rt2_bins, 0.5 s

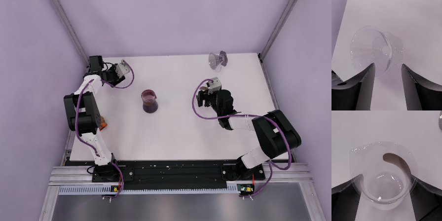R 388 -152 105, 90 36 -25, 37 -93 0, 70. L 511 316 108, 62 -45 -64, -78 -43 -45, 42. Camera -171 23 939, 48 3 -87, -1 -100 -4

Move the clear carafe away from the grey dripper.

0 127 128 118 127 130 128 0 141 118 103 127 128 129 130
